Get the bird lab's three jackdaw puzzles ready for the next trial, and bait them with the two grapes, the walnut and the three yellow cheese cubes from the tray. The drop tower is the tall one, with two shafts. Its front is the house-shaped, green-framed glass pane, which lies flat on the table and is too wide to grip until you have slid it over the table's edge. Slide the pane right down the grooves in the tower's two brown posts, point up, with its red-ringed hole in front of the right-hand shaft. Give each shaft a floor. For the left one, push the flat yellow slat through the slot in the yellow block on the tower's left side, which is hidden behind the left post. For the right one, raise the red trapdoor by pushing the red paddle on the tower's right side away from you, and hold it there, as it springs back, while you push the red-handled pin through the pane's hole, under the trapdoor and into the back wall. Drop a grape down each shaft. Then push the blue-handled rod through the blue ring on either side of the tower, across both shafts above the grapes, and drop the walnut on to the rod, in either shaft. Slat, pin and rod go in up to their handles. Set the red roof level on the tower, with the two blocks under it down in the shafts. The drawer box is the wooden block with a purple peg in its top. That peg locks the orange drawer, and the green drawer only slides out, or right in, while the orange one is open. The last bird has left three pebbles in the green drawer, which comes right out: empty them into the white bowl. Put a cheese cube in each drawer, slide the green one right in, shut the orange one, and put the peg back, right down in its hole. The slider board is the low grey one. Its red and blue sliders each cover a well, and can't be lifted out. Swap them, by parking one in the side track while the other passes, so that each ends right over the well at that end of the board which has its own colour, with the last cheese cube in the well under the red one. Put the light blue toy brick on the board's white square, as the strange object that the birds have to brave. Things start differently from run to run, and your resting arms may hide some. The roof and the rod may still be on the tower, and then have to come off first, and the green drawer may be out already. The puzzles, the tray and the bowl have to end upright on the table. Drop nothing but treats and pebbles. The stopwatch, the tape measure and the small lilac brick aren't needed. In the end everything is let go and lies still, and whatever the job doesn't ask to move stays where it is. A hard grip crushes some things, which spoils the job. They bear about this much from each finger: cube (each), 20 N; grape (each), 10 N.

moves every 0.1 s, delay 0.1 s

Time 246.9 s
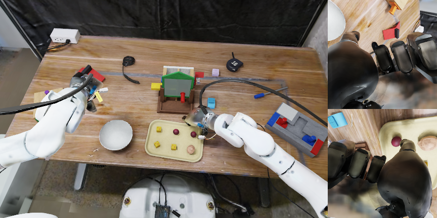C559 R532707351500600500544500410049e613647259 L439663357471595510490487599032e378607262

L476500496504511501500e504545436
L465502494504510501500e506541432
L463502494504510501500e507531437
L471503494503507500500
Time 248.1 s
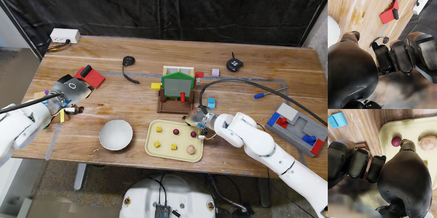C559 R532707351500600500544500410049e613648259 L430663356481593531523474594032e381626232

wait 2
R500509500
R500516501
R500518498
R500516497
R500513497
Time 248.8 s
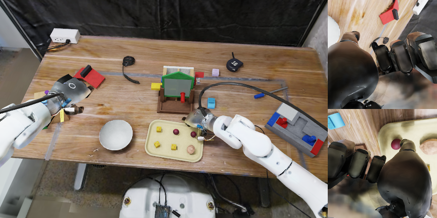C559 R532712352500600501544501410049e612649259 L430663356481593531523474594032e381626232

R500512498
R500510498
R500510498
R500507498
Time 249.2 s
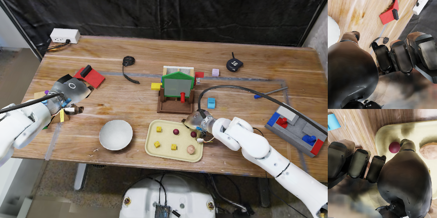C559 R532716352500600501544501410049e611649258 L430663357481593531523474594032e381626232

R500507497
R500507498
R500507497
R500504497500500500495
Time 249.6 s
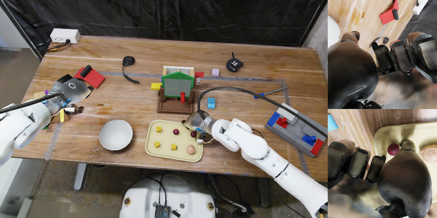C559 R532718352500600501544501410049e611650258 L430663357481593531523474594032e381626232

R500502498500500500495
R500502498499500500491
R500501498499500500491
R501501499500500500491
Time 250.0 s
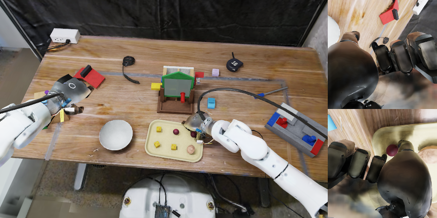C559 R532718352500600501545501410036e610650258 L430663357481593531523474594032e381626232

R500500500500500500491
R500501499500500500491
hold
hold
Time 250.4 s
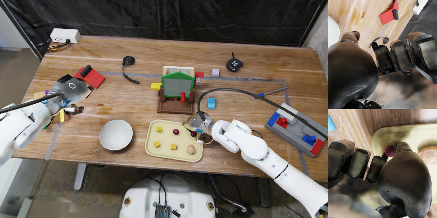C559 R532718351500600501545501410021e611650258 L430663357481593531523474594032e381626232

hold
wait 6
R500486500
R501472500
R499459507502499499500
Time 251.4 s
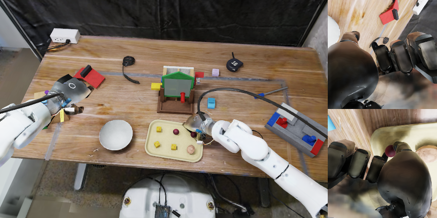C559 R531716350500600499545500411020e611649258 L430663357481593531523474594032e381626232

R499454514503497498500
R496449521505495497500
R495446528508494495500
R493444530508493494500
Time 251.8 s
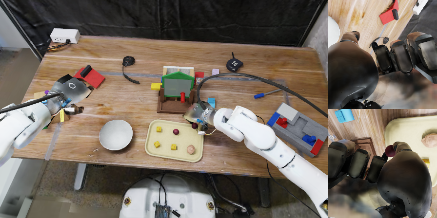C559 R531700354504600503549500413020e612646264 L430663357481593531523474594032e381626232

R492445528508493494500
R492445529508493494500
R492446528507493494500
R492448532508492494500
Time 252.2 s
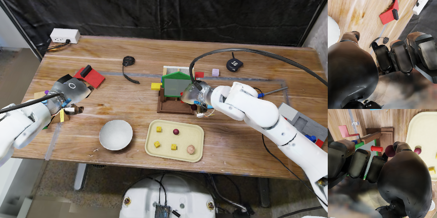C559 R529680364513598512558503418020e610641277 L430663357481593531523474594032e381626232

R492451535509491493500
R492461535509491492500
R492470534509491492500e491474530
R492482534509491492500e491477525
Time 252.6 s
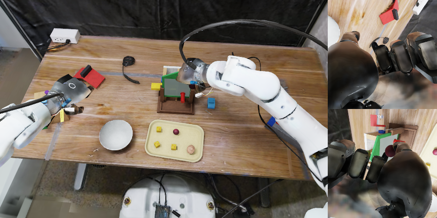C559 R526664377520595525568505427020e606633290 L430663357481593531523474594032e381626232

R493490534509491491500
R492499532508491491500
R492503531507491492500
R496503519504495495500
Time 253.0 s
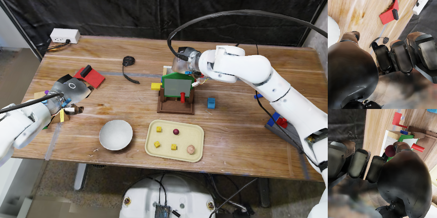C559 R523661390527588539578504437020e602627298 L430663357481593531523474594032e381626232

R497505516503496496500
R495507517504495495500
R496508516503496495500
R497504510502497497500
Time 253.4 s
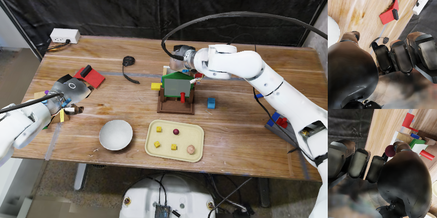C559 R522663397530583546582501443020e599625301 L430663357481593531523474594032e381626232

R499505505
R500507503
R500509501
R500509500
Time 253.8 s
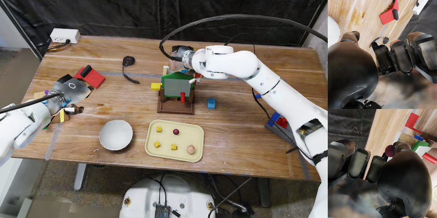C559 R521665399531582548583501445020e598625302 L430663357481593531523474594032e381626232

R500509500
R500509501
R500508501
R500505500
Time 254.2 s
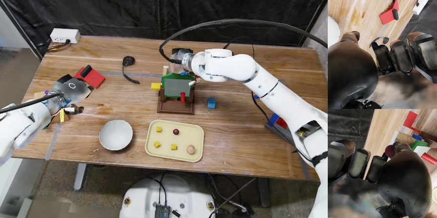C559 R521669399531582548583501445020e598626301 L430663357481593531523474594032e381626232

hold
hold
hold
hold
R500500501501500500519
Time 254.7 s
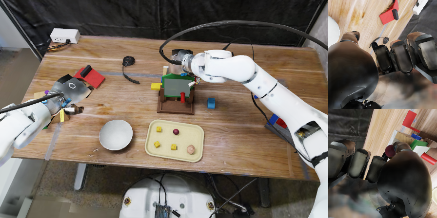C559 R521669399531582548583501445020e598626301 L430663357481593531523474594032e381626232

R500500500501500500519
R499500499500499500509
hold
hold
